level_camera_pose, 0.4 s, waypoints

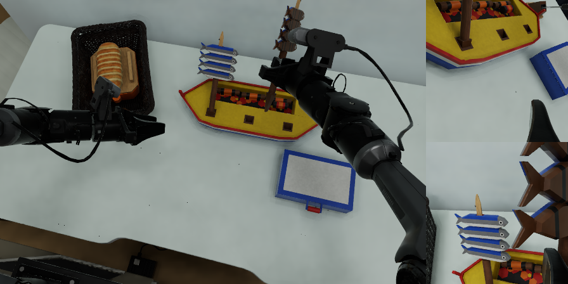R 135 561 388, -26 55 79, 93 36 6, 13. L -122 632 287, 86 44 24, 49 -63 -61, 39. Camera 823, 0 93 37, 100 0 0
R534640347474555579593536506013 L470658322586544524549437439039

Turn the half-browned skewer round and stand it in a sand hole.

R541650354506560580598511484000 L469659321586545523549437440040
